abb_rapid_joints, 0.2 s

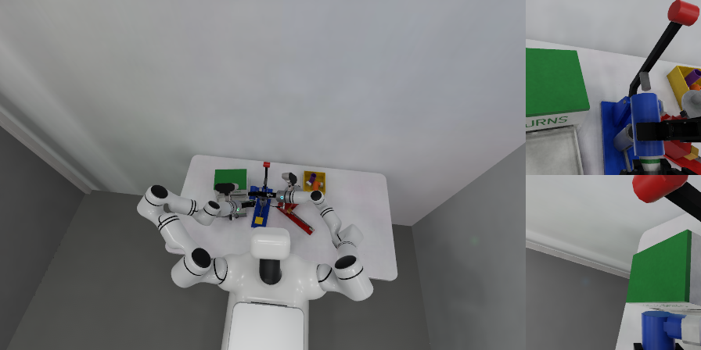R joints 44 112 -104 -51 104 51 -14, 417 100 182, 20 89 -40, 22 -44 -87, 32. L joints -65 -59 -6 -118 -14 30 52, 378 104 175, 49 -41 -77, -18 -91 37, 21. Camera -170 18 1379, 51 3 -86, 6 -100 0
T_ROB_R: MoveAbsJ [43.7,112.2,-104.3,-51.4,103.5,50.7,-13.6], vmax, fine, tool0;
T_ROB_R: g_MoveTo 31.9;
T_ROB_L: MoveAbsJ [-65.5,-58.6,-5.5,-117.7,-13.5,30.4,52.1], vmax, fine, tool0;
T_ROB_L: g_MoveTo 21.1;

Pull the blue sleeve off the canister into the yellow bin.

T_ROB_R: MoveAbsJ [45.3,112.1,-103.4,-49.2,104.3,51.2,-14.6], vmax, fine, tool0;
T_ROB_R: g_MoveTo 17.6;
T_ROB_L: MoveAbsJ [-64.1,-58.9,-5.7,-119.2,-12.2,32.0,51.8], vmax, fine, tool0;
T_ROB_L: g_MoveTo 9.0;
